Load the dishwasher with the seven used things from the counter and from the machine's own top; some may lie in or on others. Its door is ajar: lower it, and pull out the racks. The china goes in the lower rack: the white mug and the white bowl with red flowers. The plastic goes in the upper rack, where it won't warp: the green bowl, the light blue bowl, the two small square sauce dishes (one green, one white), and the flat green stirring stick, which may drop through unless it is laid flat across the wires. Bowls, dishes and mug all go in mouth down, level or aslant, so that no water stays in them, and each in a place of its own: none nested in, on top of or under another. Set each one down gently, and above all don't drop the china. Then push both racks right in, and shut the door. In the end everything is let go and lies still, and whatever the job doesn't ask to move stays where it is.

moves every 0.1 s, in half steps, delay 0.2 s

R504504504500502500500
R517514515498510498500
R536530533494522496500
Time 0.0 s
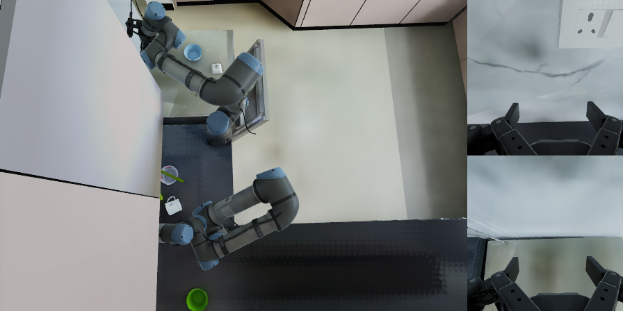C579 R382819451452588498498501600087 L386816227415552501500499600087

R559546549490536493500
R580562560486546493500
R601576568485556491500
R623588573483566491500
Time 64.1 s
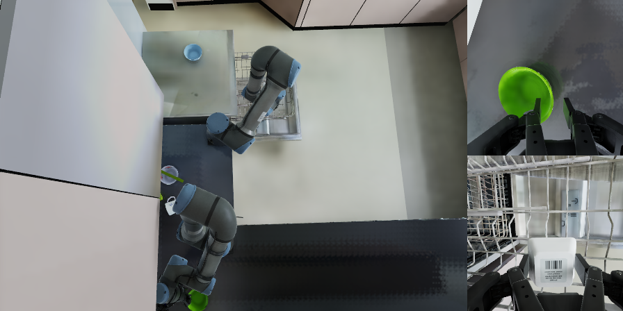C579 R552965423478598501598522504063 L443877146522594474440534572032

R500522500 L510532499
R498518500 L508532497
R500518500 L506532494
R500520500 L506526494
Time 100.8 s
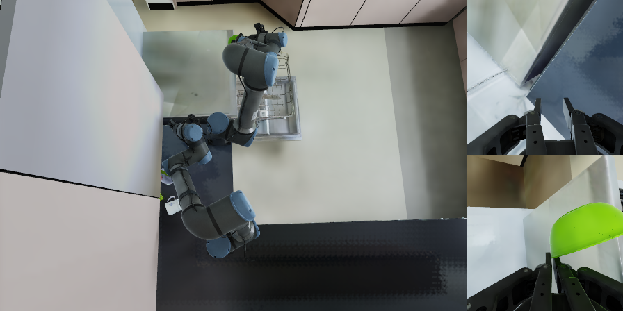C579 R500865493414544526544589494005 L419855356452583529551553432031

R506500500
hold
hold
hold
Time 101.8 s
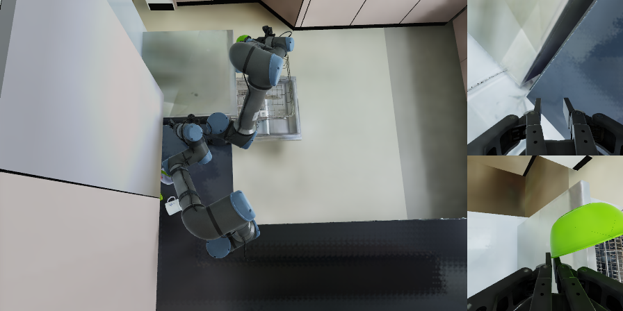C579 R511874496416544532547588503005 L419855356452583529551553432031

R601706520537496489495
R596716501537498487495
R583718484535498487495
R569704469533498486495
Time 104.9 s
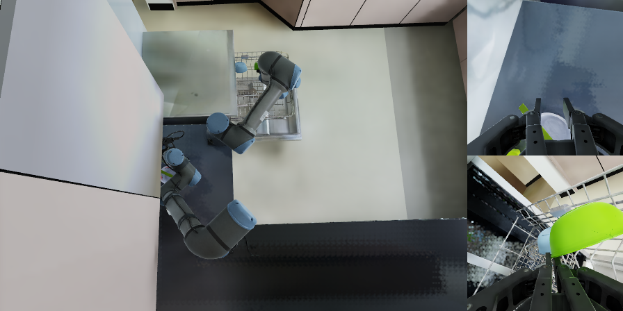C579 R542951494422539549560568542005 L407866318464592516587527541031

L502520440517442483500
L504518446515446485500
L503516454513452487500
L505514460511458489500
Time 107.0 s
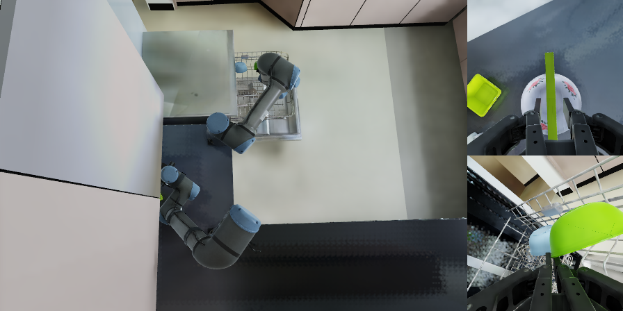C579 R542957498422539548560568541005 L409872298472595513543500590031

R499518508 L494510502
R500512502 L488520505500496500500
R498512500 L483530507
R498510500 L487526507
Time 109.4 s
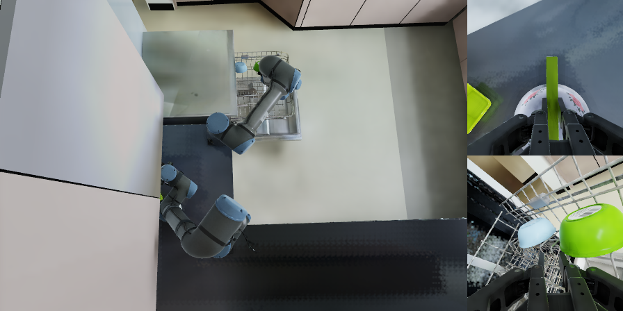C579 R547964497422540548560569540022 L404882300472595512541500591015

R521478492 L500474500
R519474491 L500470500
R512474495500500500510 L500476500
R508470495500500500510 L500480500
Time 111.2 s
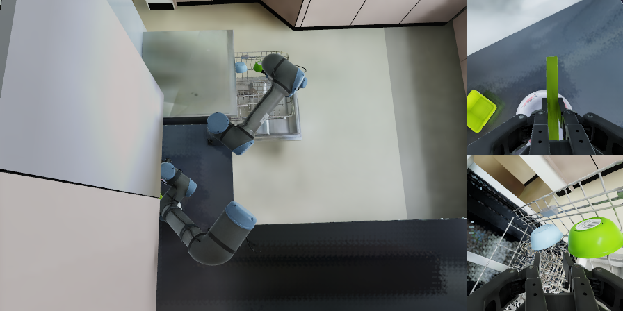C579 R553951493422540548560569540032 L403870305468593517545498589015

L504446629526534528490
L516436640530538532490
L531426645534542535490
L547418646535544537490
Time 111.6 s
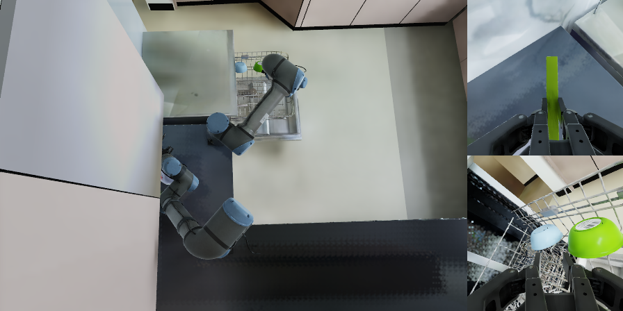C579 R553951493422540548560569540032 L403861326459583538561494579015

L563412643535544539490
L580408634535544541490
L595408621537544541490
L606408608537542541490
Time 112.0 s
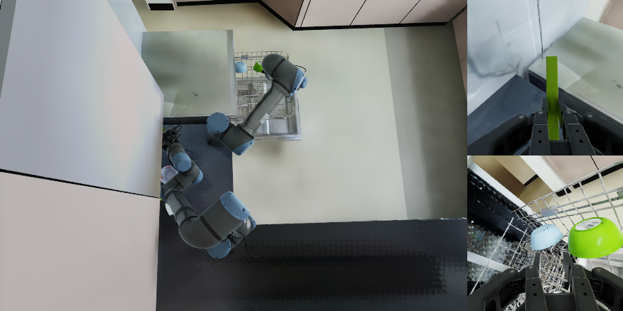C579 R553951493422540548560569540032 L410848350456564563579495561015

L613412593535540539490
L619418575533536537490
L616428557532534534490
L609436540530530532490
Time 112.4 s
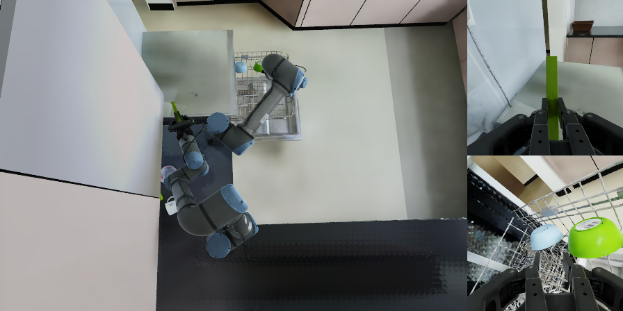C579 R553951493422540548560569540032 L431828372465532588593508535015

L598446527526526528490
L583458518522520522490
L563472511517514515490
L540484507509508509490
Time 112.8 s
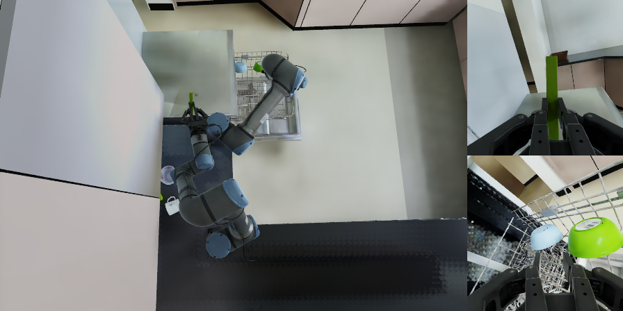C579 R553951493422540548560569540032 L450816379478509597596522520015

L518494503504504504490
L504500502
hold
hold
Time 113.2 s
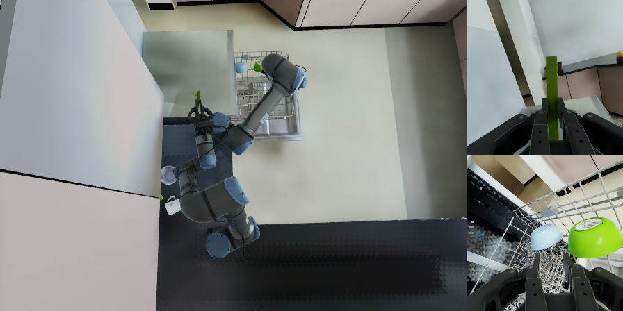C579 R553951493422540548560569540032 L457813380482502598595526517015

hold
R496492506500498500500
R480466521494494502500
R459428541488488503500
R434390555480482504500
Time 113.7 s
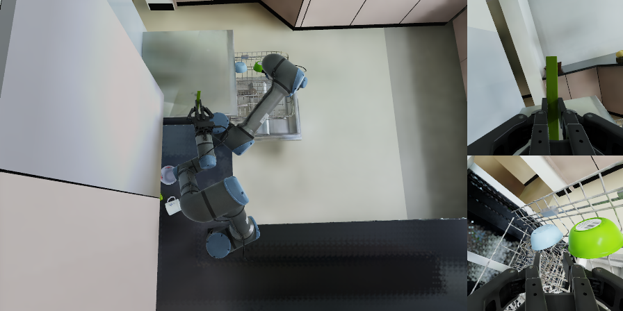C579 R553950494421540547560569541032 L457814380482502598595526516015

R411358560476478504500
R390336554470476504500
R373320541468474504500
R362314524468472502500
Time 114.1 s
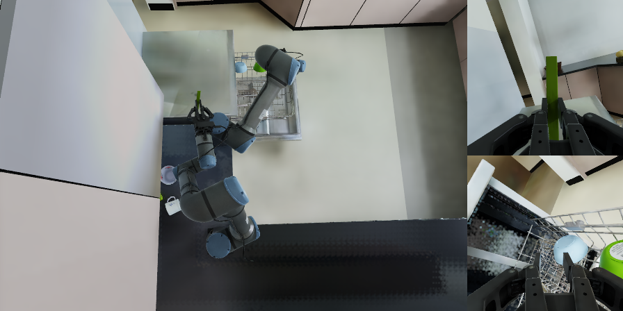C579 R540930503416543533553576538032 L457814380482502598595526516015

R359318504470472500500
R369332488472474498500
R386356475474478498500
R412388473480484499500
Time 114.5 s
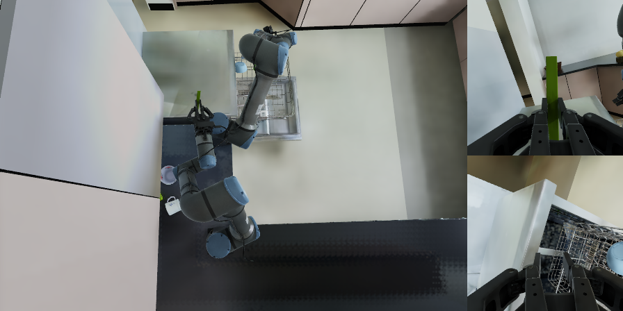C579 R516896507412547509547583530032 L457814380482502598595526516015

R443430480488490499500
R475470490496496500500
R492494499
hold
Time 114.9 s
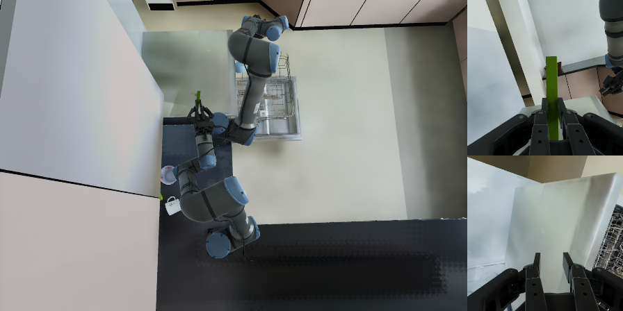C579 R501878503412548495545586525032 L457814380482502598595526516015

hold
hold
R486500495496498500500
R450500474486490501500
R398500438470480500500
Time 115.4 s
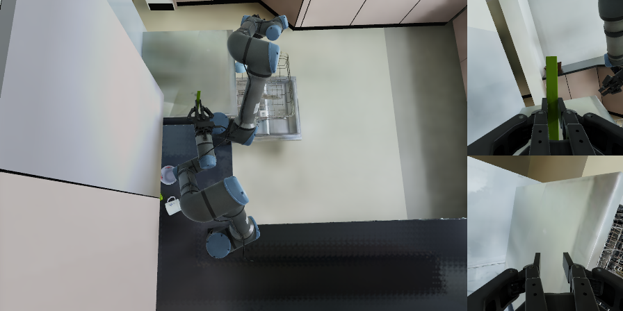C579 R501877502412548495545586525032 L457814380482502598595526516015

R351496399454468499500
R322488356442460494500
R311474315433450489500
R320458276425442480500
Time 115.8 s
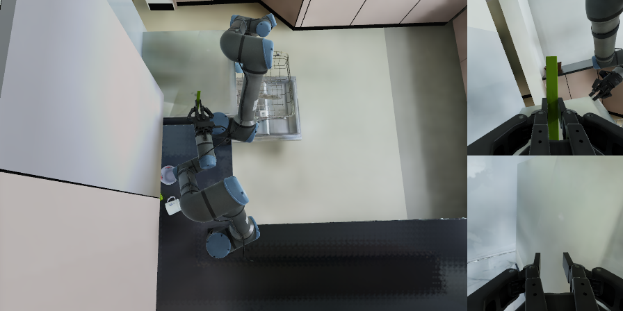C579 R481877490415545473543589513032 L457814380482502598595526516015

R344440248420436474500
R382422232420430466500
R424404230423426458500
R465388243427424452500
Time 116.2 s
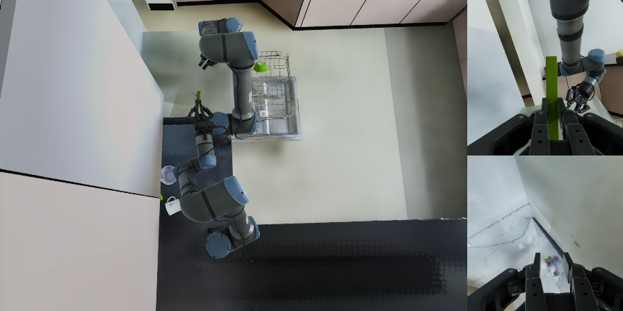C579 R450869449439529427554583488032 L457814380482502598595526516015

R501376267434424449500
R527372303440428449500
R544376341450432450500
R549386377459440453500
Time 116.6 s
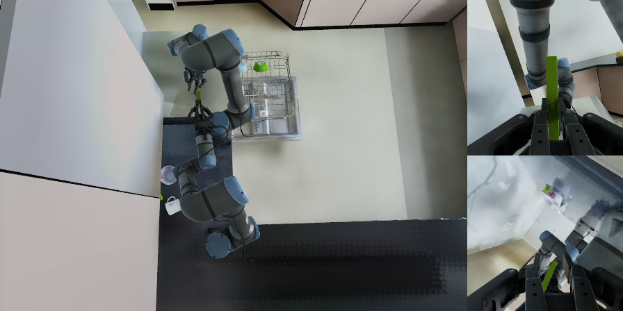C579 R444848403486500401582556488032 L457814380482502598595526516015

R547402411469448460500
R536426443476460470500
R522454468485476481500
R511480487495490492500
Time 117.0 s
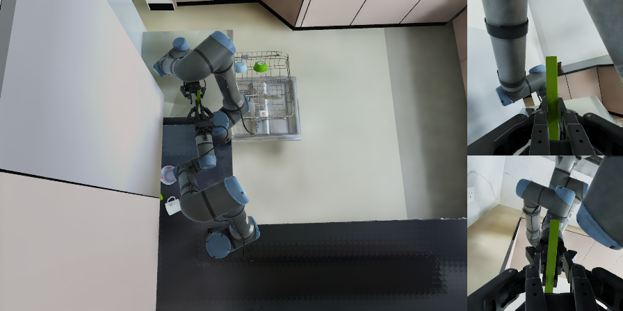C579 R452828382519474405595531510032 L457814380482502598595526516015

R504494496
hold
hold
hold
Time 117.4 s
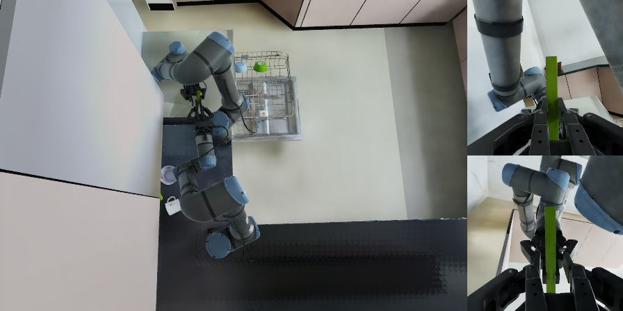C579 R454824379524469408595526516032 L457814380482502598595526516015

R500500496
R501500490
R499500488
R499500488
R501498490
R503498490
R503498492
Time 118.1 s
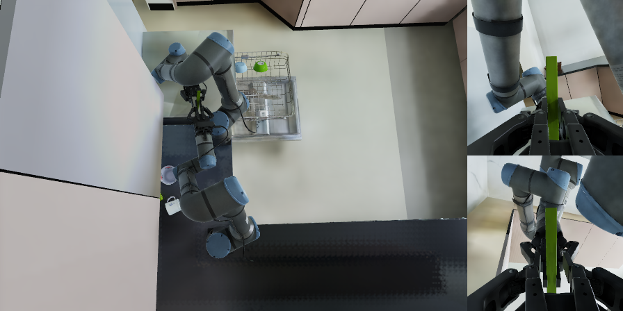C579 R454824377524469408595525516032 L457814380482502598595526516015

R500498494
R500498494
R500498494
R500498494
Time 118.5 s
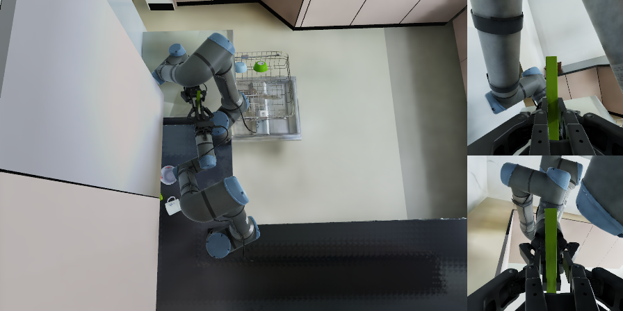C579 R455824376524469408595526516032 L457814380482502598595526516015

R500496494
R500496494
R500498494
R500498494
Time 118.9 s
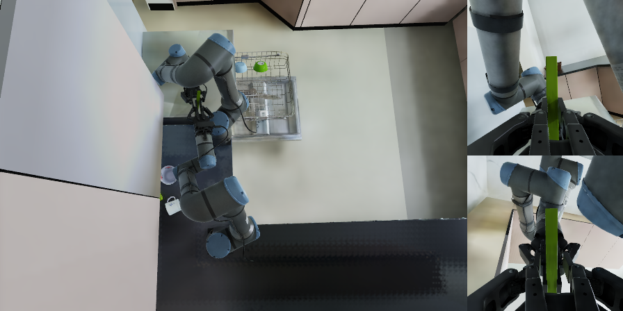C579 R455823375524469408595526516032 L457814380482502598595526516015

hold
R500498496
R500498496
R500498494
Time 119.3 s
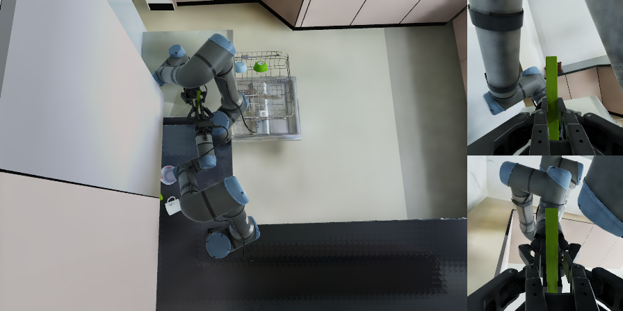C579 R455823374524469408595526516032 L457814380482502598595526516015

hold
hold
hold
R500498498500500502468
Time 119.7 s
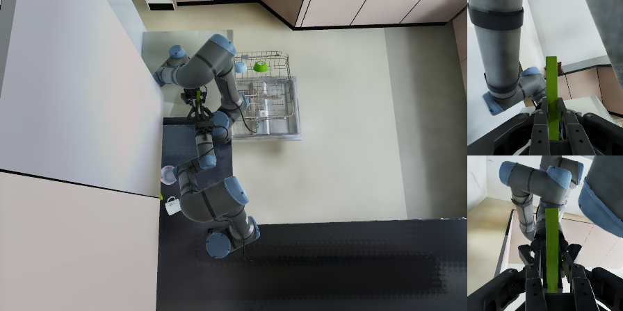C579 R455823373524469408595526516032 L457814380482502598595526516015

R500500498500500502468
R500500500500500500469
R500500500500502500484
R500500500500500500485
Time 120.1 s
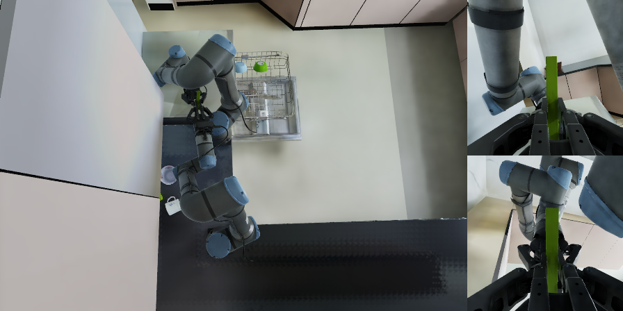C579 R455823373524469408595526516016 L457814380482502598595526517015

R500500500500500500485
hold
hold
hold
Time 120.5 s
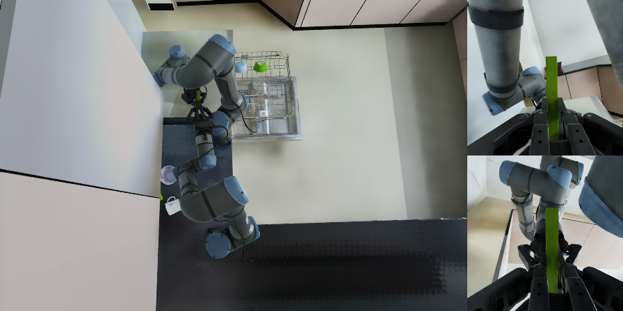C579 R455823373524469408595526516015 L457814380482502598595526517015

hold
L502500500500500500517
L502500498500500500517
L502500498500500500517
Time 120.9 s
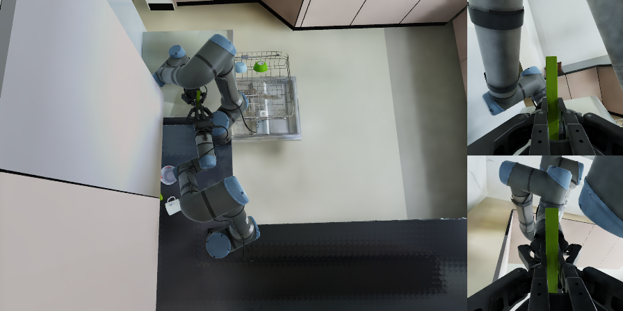C579 R455823373524469408595526516015 L457814380482502598595526517015

L500500496500500500510
L501498488
L503498480
L501498480
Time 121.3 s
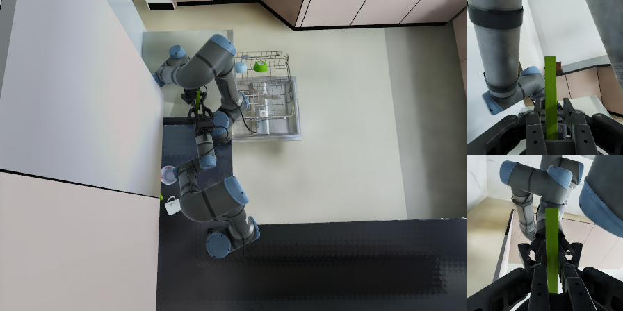C579 R455823373524469408595526516015 L457814380483502598595526516032

L501496482
L501496484
L503494482
L501496484
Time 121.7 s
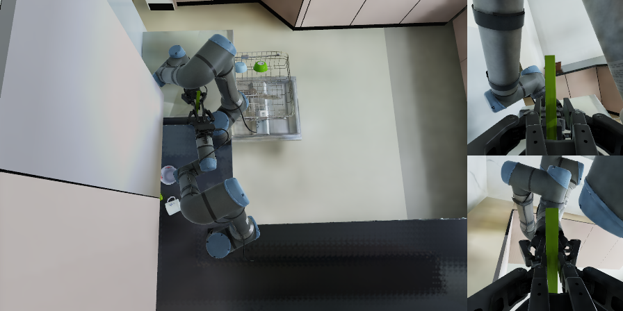C579 R455823373524469408595526516015 L457814377483502598595526516032

L501496486
L501496488
L503496488
L501496492
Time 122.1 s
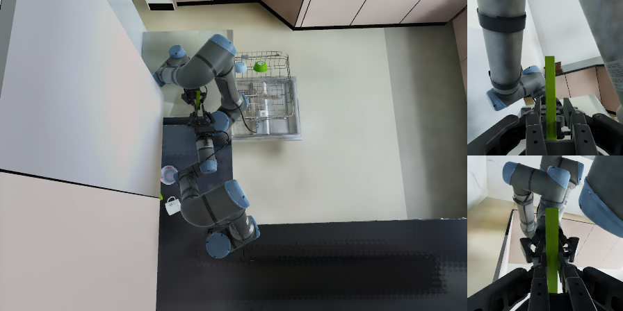C579 R455823373524469408595526516015 L458813374483502598595526516032

L501490486
L501484480
L504480474
L501488484
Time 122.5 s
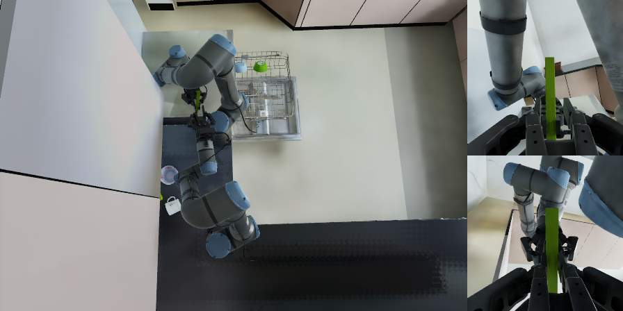C579 R455823373524469408595526516015 L458813373483502598595526516032

L500494494
hold
hold
hold
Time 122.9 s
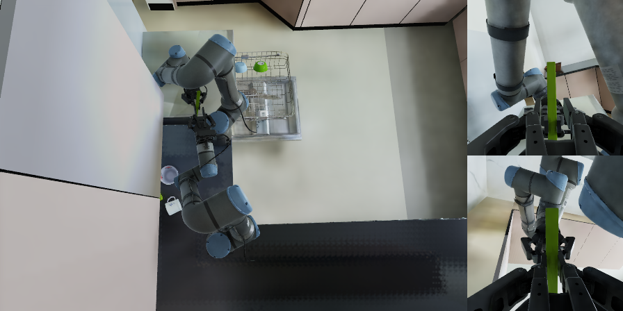C579 R455823373524469408595526516015 L459810370483502598595526516032

R502506504502502502490
R505518512508504505490
R510538525516508507490
R513560539523512508490
R518578553533518509490
R523594570542522507490
R530606586550528504490
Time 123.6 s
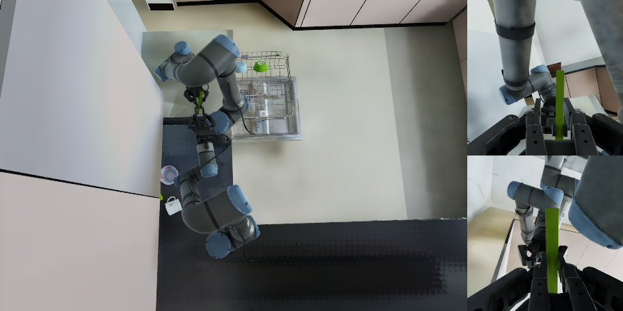C579 R457830378520480404595529514015 L459810370482502598595526516032

R536614605556532498490
R545616622561538493490
R558614637563542487490
R575606646563548483490
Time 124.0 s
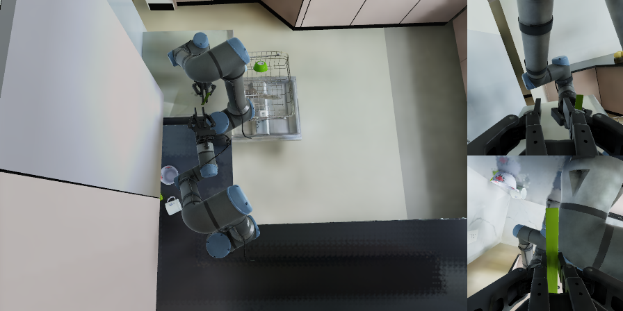C579 R463850395502512401596527505015 L459810370482502598595526516032

R593594653562552477490
R609580651558554474490
R622566643552554472490
R629550628548552472490
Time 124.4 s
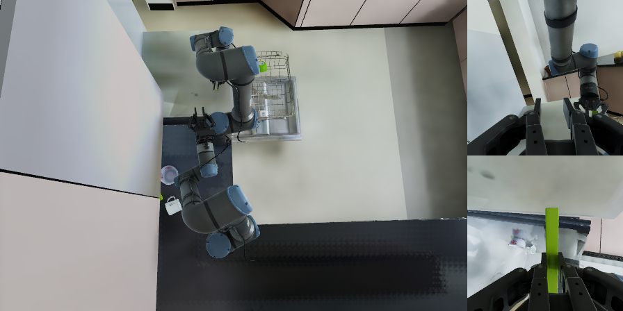C579 R477869421478551417597517485015 L459810370482502598595526516032

R628534610540548473490
R616520585532542476490
R594510561523532482490
R558506534515520489490
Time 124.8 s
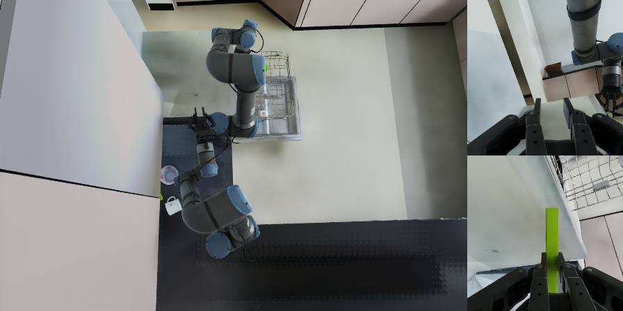C579 R500878444467577445590509458015 L459810370482502598595526516032

R525502516506508494490
R506500504
hold
hold
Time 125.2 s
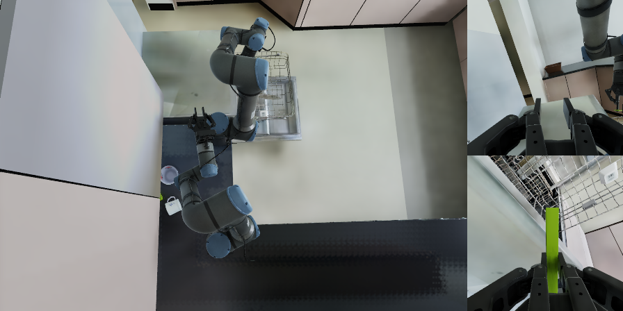C579 R510879450467583456585507448015 L459810370482502598595526516032

hold
R502504502500502500490
R513520511502506496490
R528542522505510492490
R548564532505516488490
R562584535505522486490
